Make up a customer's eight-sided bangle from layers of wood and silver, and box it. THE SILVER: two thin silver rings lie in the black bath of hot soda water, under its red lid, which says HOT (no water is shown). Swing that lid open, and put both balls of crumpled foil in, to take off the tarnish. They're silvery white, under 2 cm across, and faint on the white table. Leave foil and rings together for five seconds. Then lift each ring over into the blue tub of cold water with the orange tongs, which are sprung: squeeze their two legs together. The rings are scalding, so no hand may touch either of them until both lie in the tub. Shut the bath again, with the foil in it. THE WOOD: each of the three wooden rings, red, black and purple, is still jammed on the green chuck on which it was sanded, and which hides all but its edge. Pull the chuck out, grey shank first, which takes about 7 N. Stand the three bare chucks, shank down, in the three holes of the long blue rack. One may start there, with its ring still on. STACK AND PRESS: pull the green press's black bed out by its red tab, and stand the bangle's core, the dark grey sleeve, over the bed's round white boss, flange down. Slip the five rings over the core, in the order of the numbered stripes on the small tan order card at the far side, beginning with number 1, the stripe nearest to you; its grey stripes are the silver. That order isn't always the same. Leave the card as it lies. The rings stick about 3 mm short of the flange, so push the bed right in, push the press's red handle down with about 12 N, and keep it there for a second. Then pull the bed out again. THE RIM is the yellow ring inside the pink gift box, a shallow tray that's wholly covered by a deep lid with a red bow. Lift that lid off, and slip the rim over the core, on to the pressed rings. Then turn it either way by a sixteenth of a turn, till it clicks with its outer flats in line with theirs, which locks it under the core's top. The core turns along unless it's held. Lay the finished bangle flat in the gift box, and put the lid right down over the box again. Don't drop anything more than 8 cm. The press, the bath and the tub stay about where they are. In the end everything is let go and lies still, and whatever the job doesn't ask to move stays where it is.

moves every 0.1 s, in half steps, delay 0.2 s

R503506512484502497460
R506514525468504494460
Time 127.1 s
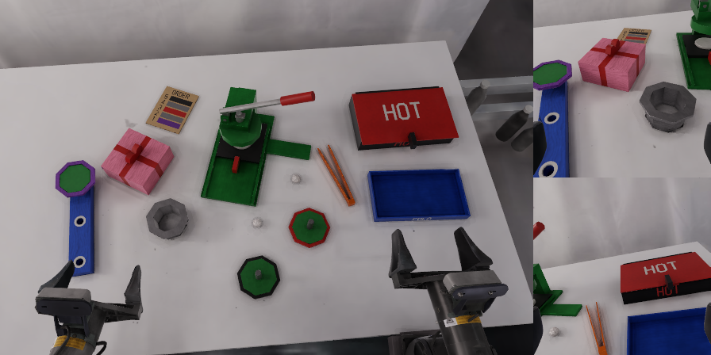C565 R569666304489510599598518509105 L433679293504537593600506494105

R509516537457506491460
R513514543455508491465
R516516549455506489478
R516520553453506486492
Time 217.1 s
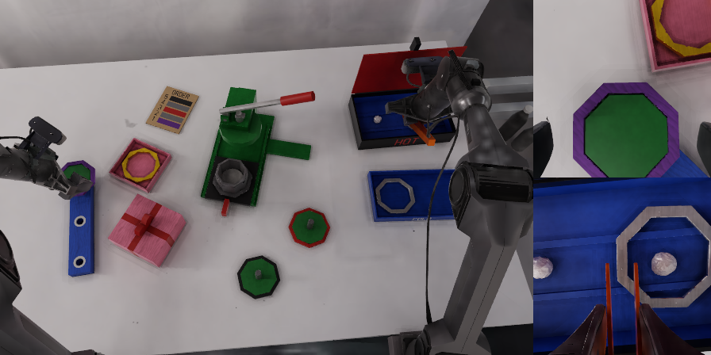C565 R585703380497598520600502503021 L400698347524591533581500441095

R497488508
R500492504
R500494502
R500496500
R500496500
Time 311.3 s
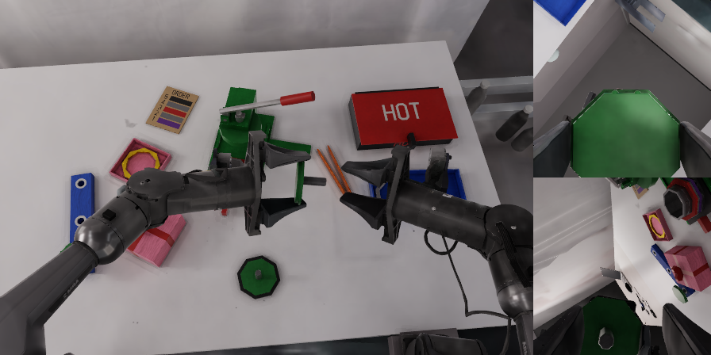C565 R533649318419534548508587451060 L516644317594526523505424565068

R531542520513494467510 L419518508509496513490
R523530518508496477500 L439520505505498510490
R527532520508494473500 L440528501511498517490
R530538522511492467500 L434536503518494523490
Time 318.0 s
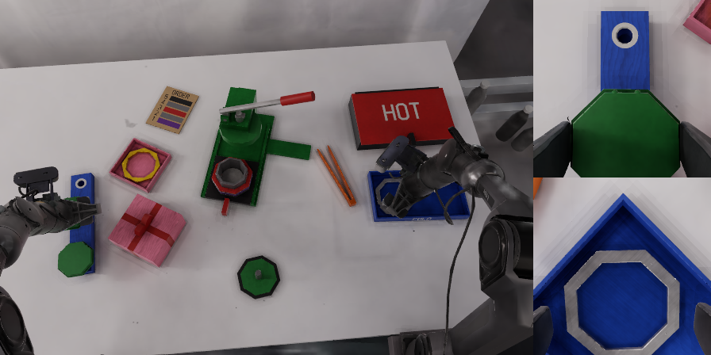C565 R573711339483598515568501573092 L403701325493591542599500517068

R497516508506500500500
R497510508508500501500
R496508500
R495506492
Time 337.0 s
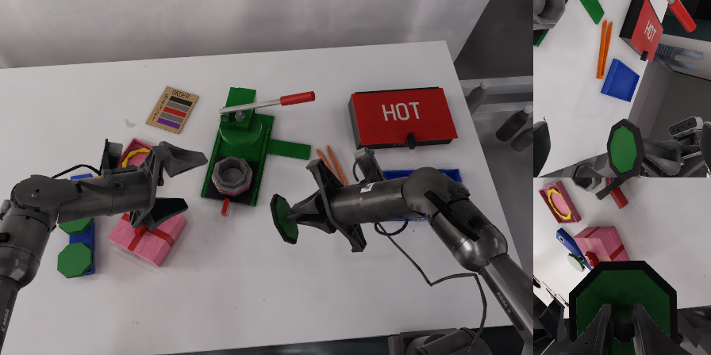C565 R515662311426565514544563436012 L475652320578551537537415537099

R519428511509522547490 L576474502469500462500
R517428511511520545490 L580472504469502464500
R513432511513520543490 L578472506470502468500
R510444507512514533490 L558480506478500476500
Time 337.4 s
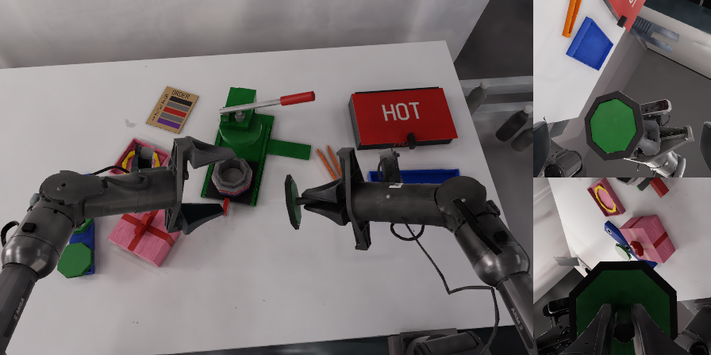C565 R518654314415547525518571432012 L488648318588538528519417552099

R494454504510510525490 L548488508485498485500
R482462501511506517490 L544494507490498493500
R476468502509504513490 L541498509494498496500
R478470502509504511490 L535500509494498498500
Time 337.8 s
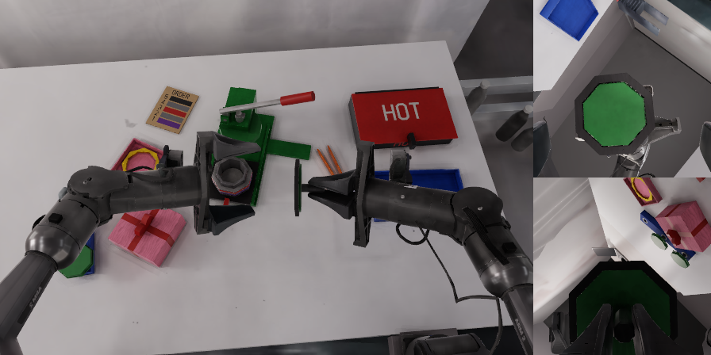C565 R519649316411532533502574432012 L498645317593529523510421561099

R484474503507504511490 L529502510
R488476503507504509490 L523502510496498498500
R490478503507504509490 L521502510
R490482503506504506490 L519502509
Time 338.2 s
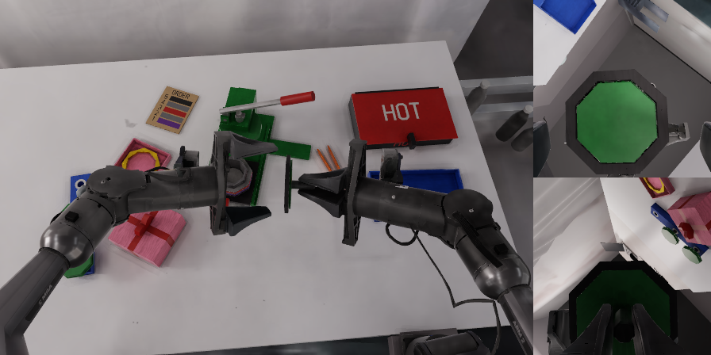C565 R515646316411528535498575434012 L504644316593528522509422562099

R490482503506504506490 L519502509496498498500
R490484503504504506490 L519502509
R494484502504504506490 L513502511
R498486502504504506490 L507502513
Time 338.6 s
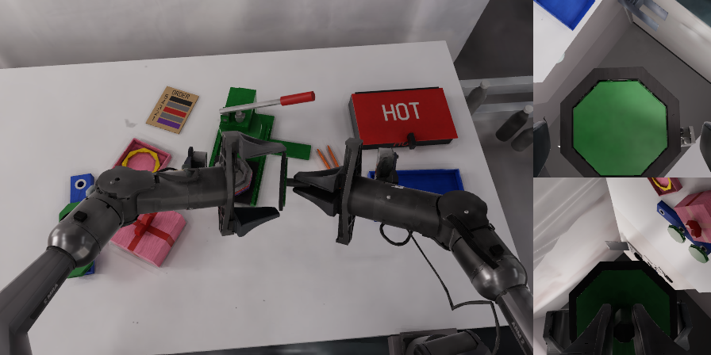C565 R513645317411526536496576435012 L507644316594527522508423563099

R500486500504502504490 L503504512
R500486500 L503504510
R500486500 L503504510
R500486500 L501504508
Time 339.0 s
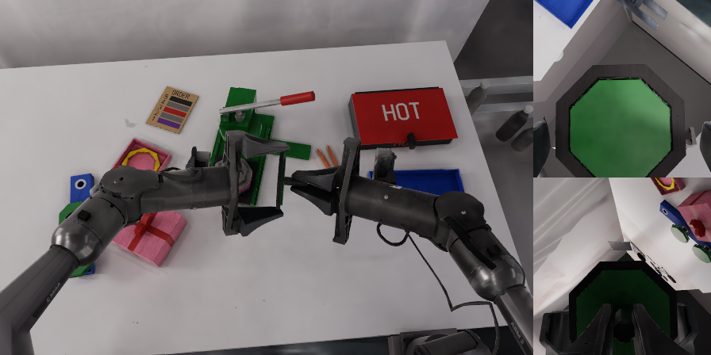C565 R513645317411525537494576435012 L508644316594527522507423564099

R500488500 L500502504
R500488498
R500490498
R500494498
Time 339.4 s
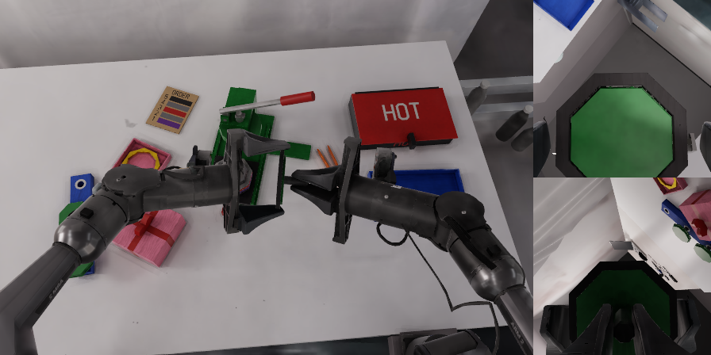C565 R513645317411525538494576435012 L509644317594527522507424564099

R500494498
R500496500
hold
hold
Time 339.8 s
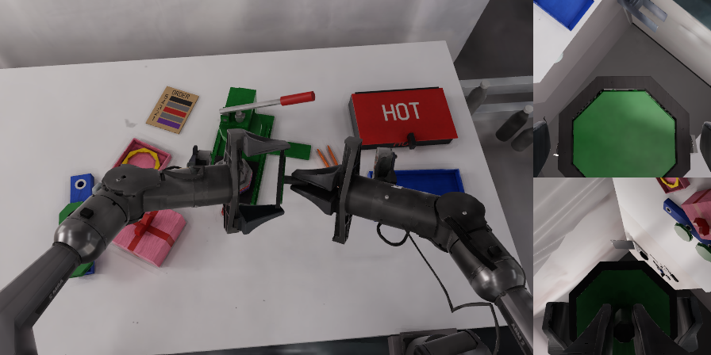C565 R513644317411524538493576436012 L509644317594527522507424564099

hold
R500498500 L496500500
L492500499
L494500500
L496500498
L496500496
L498500496
L498500496500502500470
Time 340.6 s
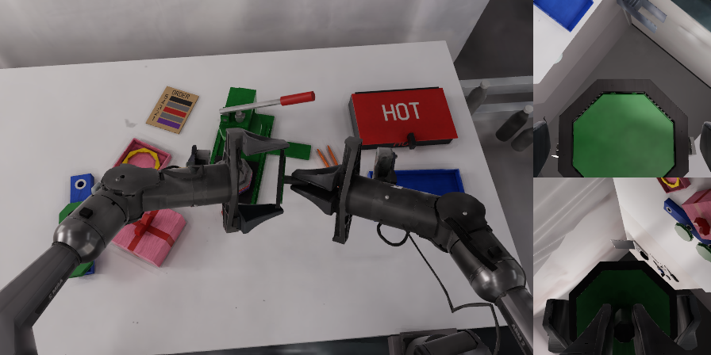C565 R513644317411524538493577436012 L508644318593527523507424564099

L498500494500502500470
L498500494500502500484
L498500496500500500489
L498500496500500500489
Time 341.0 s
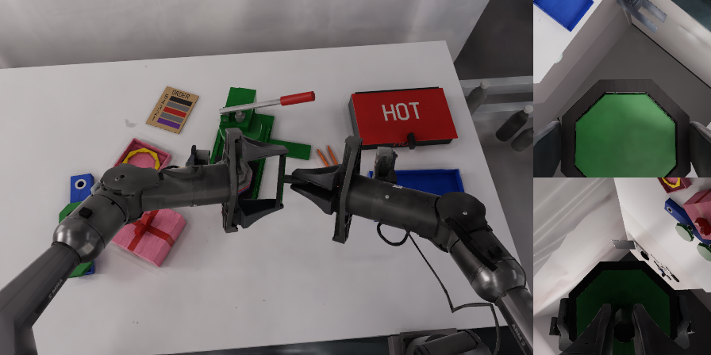C565 R513644317411524538493577436012 L508644318593527523507424564081

L498500496500500500489
R508500499 L488500499
R516500499 L476500500
R522500498 L468500504
R528504500 L459504507
R526508498 L453510509503500508490
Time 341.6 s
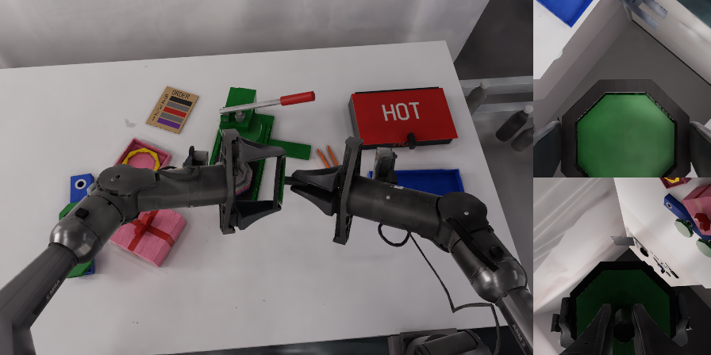C565 R513643316410523537493577436012 L506644317594526522506424565081

R523510494 L447512510507502515490
R523512492 L457526517512504527490
R523514490 L470534522517506537490
R515514489 L482540527521508544490
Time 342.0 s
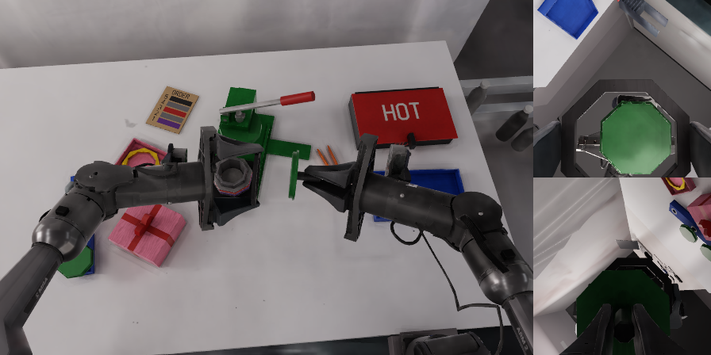C565 R518642317411522539492578438012 L498646319592531523509424564081

R507514490 L485548535523508546490
R503512492 L487554539522506548490
R500512494 L489554541522506548490
R500512494 L489552541525506546490
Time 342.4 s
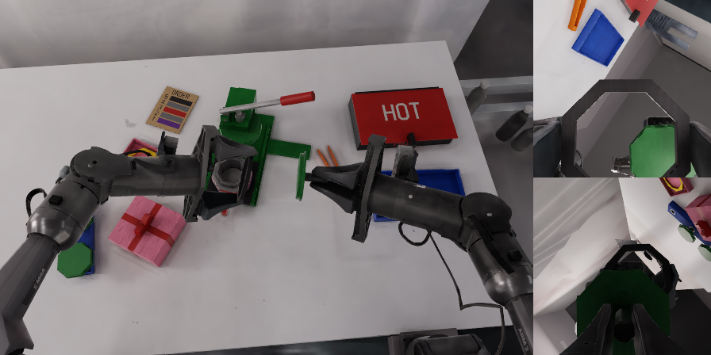C565 R520642317411522539492578437012 L494651322585548522530422554081

R500512494 L489550543525506546490
R500512494 L489550543527508546490
R500508496 L489550543527510544490
R500504498 L489548545527510544490
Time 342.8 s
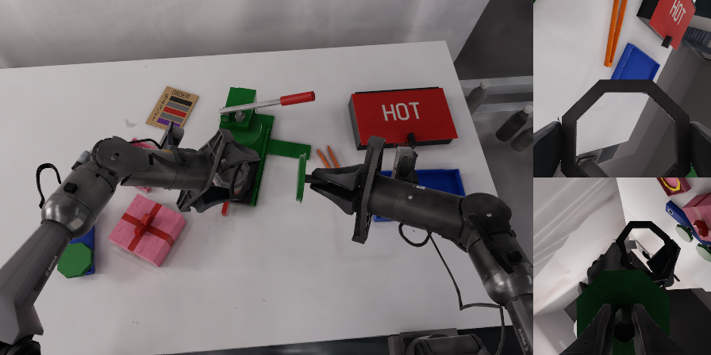C565 R520643316410523538493577437012 L492660326572566524553427543081

L489546545529512544490
L488546547529512542490
L488544547529514542490
L490544547529514540490
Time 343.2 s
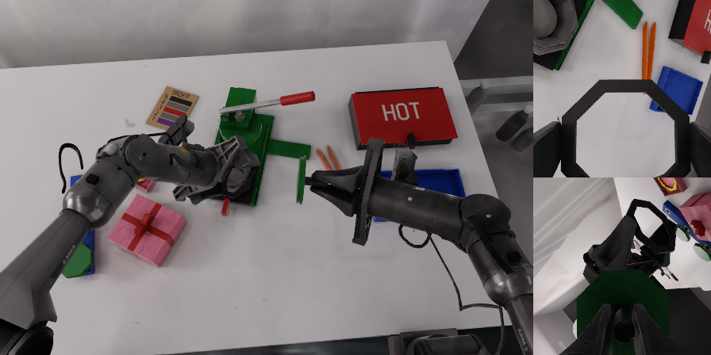C565 R520643316410523538493577436012 L489668331556578527573438529081

L492542548531516540490
L492542548531518540490
L494540548531520540490
L494540550531522538490
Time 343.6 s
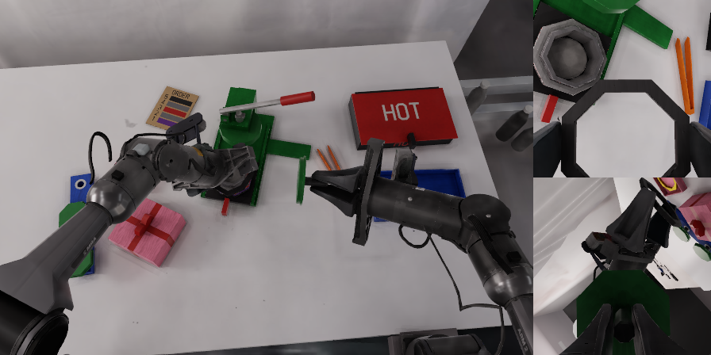C565 R520643316410523538493577436012 L487677336539586533588454514081

L496538550531524536490
L496538550529526536490
L499538546528526534490
L503526534520520524490
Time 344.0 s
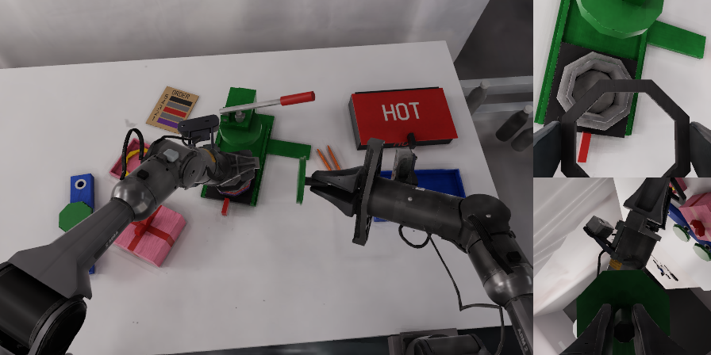C565 R520643316410523538493577436012 L484685341524588540597474498081

L508524527517514515490
L508526521513512509490
L509528517512510507490
L509528515510510507490
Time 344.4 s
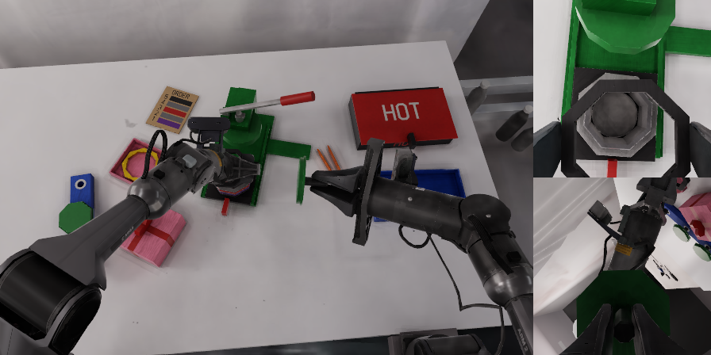C565 R520643316410523538493577436012 L482690345516587546598489487081

L511522515508508505490
L513520513508508505490
L513518513508508505490
L511518511508508505490
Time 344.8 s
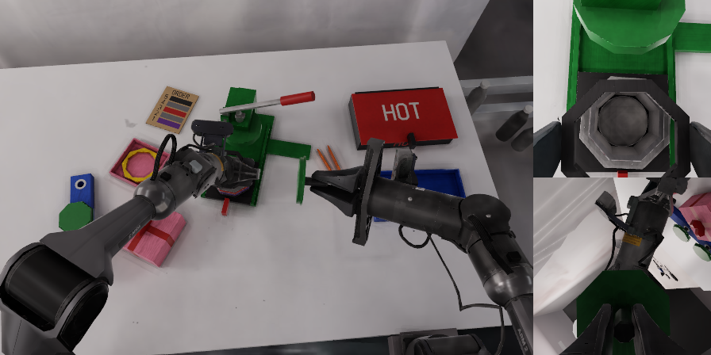C565 R520643316410523538493577436012 L482694347514587547598494483081

L511516511508508503490
L513512509506506500490
L514506507506506498490
L514504505504504498490
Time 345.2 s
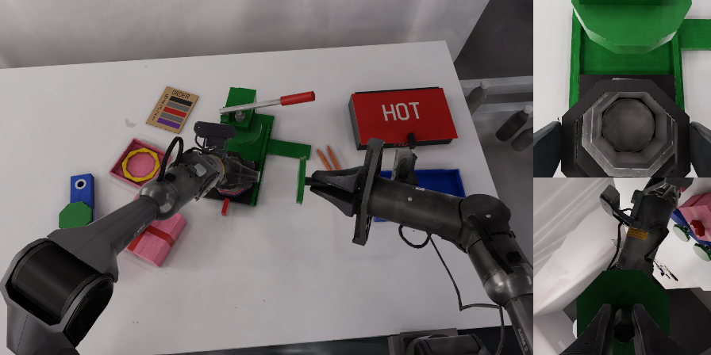C565 R520643316410523538493577436012 L481696348512587549598497481081

L514502505504504498490
L514502507504504498490
L514502507504504498490
L512500505
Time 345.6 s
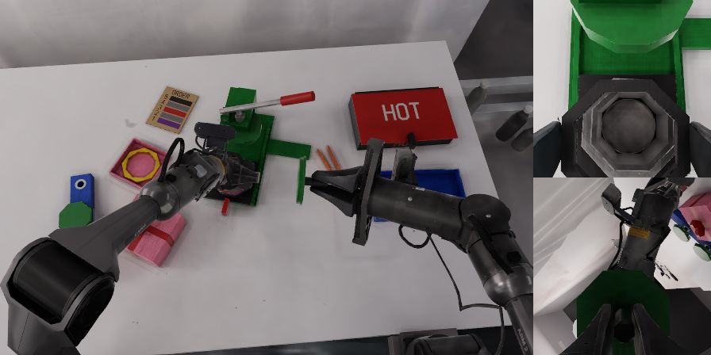C565 R520643316410523538493577436012 L481697348512586549598497480081

L508498505
L506498502
hold
hold
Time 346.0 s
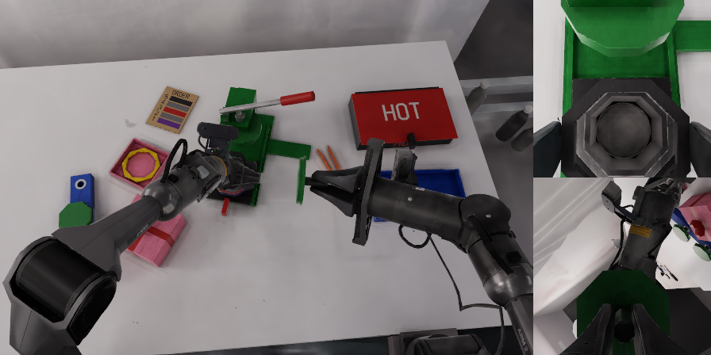C565 R520643316410523538493577436012 L483697348513586550598497479081

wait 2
L502502504
L502506504500502502490
L500510504
L498512502498502502490
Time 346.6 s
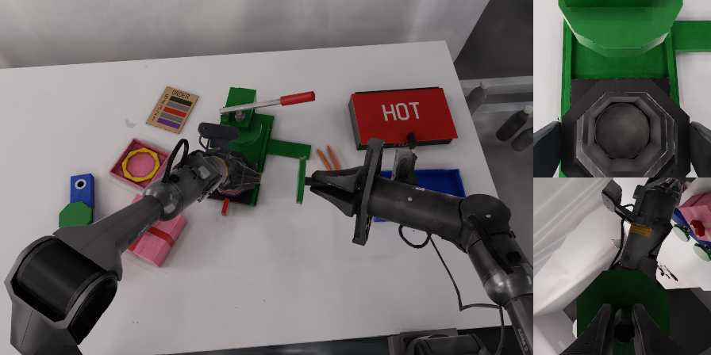C565 R520643316410523538493577436012 L483698348514586550598497479081

L498514500496502502490
L498516500
L496516498496500502490
L496516498496500502490
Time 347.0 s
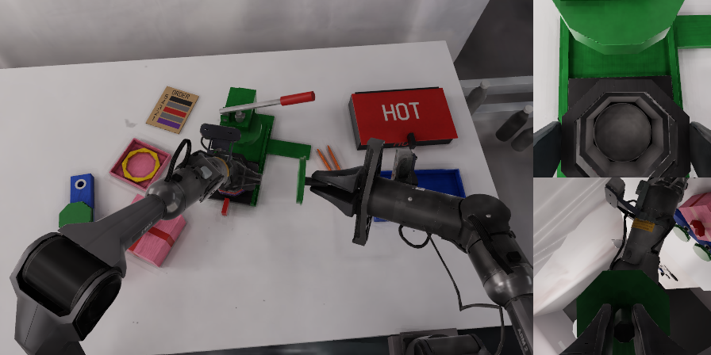C565 R520643316410523538493577436012 L483700348513586549597498478081

L496514498
L498514504
L499516508
L500516506494498504490
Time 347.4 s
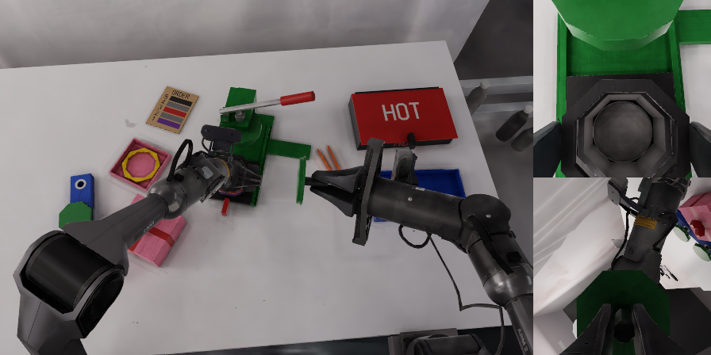C565 R520643316410523538493577436012 L483701348513587548597498477081

L500516504490500505490
L498510500487500507490
L498506498488500505490
L498504498492500503490
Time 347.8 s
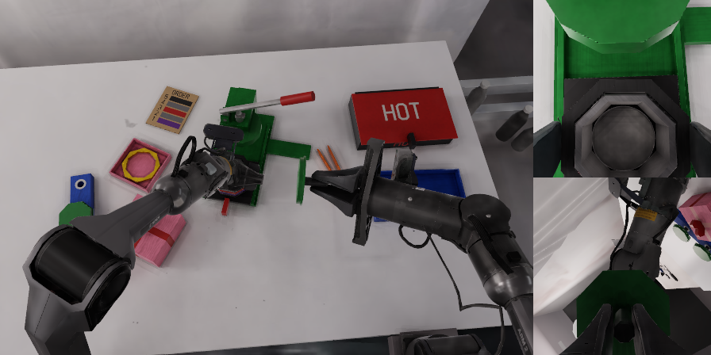C565 R520643316410523538493577436012 L483703350511588546597500478081

hold
hold
hold
hold
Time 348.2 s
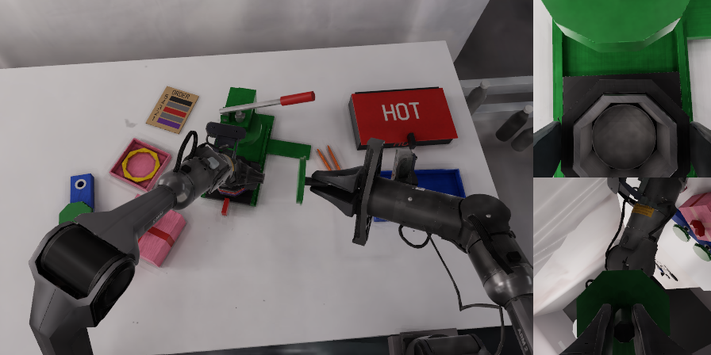C565 R520643316410523538493577436012 L483704350509590543597501477081

L498500500498498500514
L498500500498498500512
L498500500498498500507
L496502498
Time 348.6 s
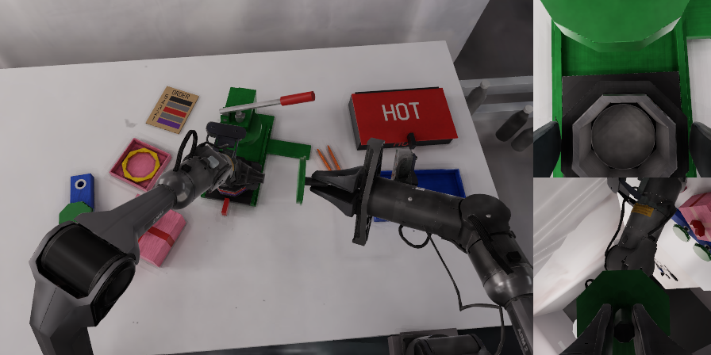C565 R520643316410523538493577436012 L484704350509590542597500477088

L498502498
hold
L503466490497494492500
L509430483491486481500
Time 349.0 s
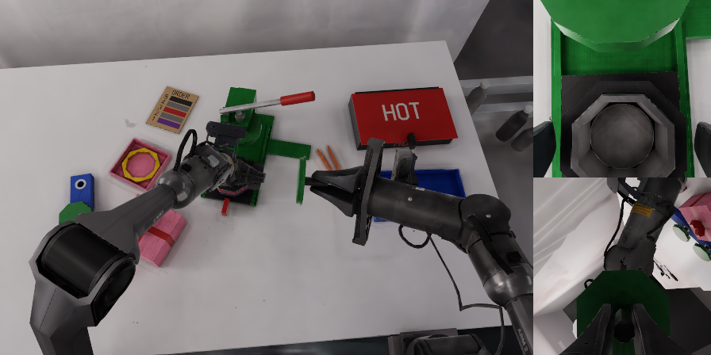C565 R520643316410523538493577436012 L484704350509590542598500478091

L516418473488480469500
L520416471489476461500
L520428469487474459500
L520436467485476459500
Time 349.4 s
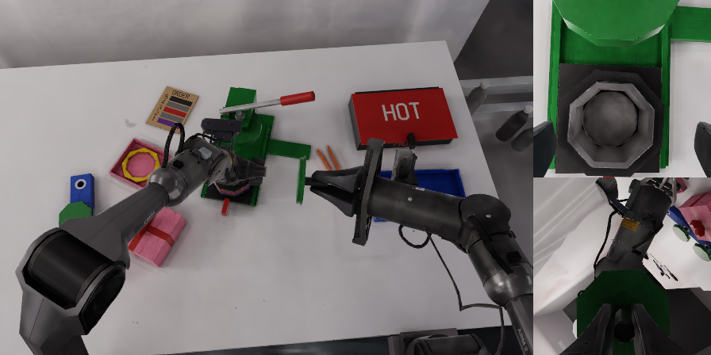C565 R520643316410523538493577436012 L485696346515592537598489486091

L519440465483476459500
L519442463481478458500
L519442461481478458500
L519442461481480456500
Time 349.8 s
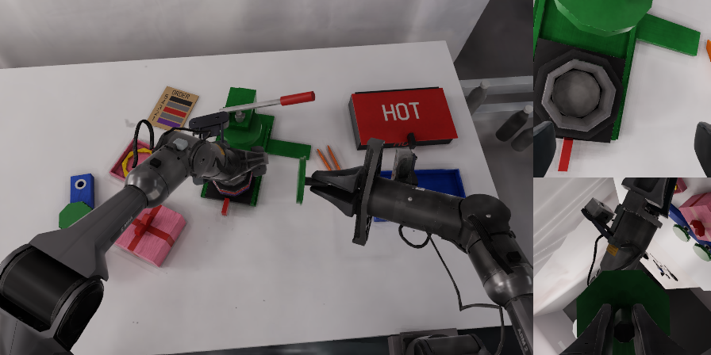C565 R520643316410523538493577436012 L489686342531589533594466503091

L519442461481480456500
L519440461481482456500
L521440461479482456500
L519440461479484456500
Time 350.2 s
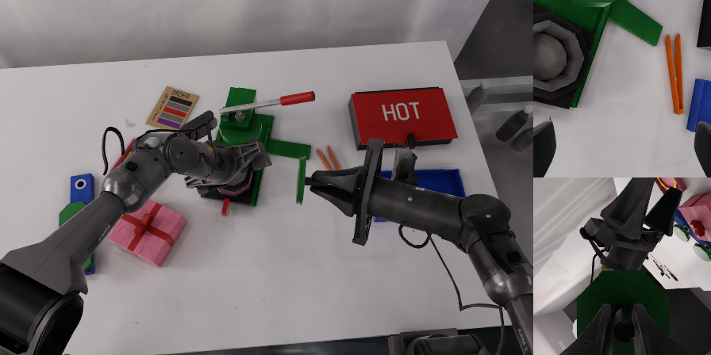C565 R520643316410523538493577436012 L493677336548583528582446519091

L519440461479484456500
L519440461479486456500
L521440461479488456500
L521440461479488454500
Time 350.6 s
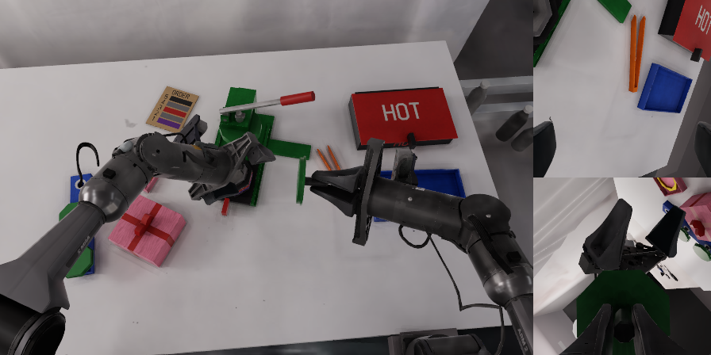C565 R520643316410523538493577436012 L496668331564572525564431535091

L521438461479488454500
L519438461479490454500
L519436461479490454500
L519436461479492454500
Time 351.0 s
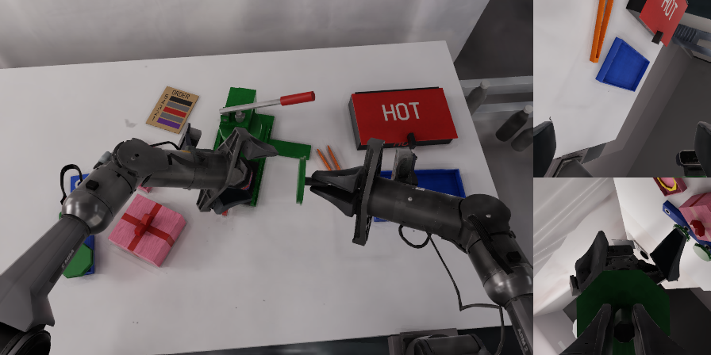C565 R520643316410523538493577436012 L500659326579557523542423548091

L525436460479492454500
L529436458479494454500
L539452467486496467500
L546470473494500479500
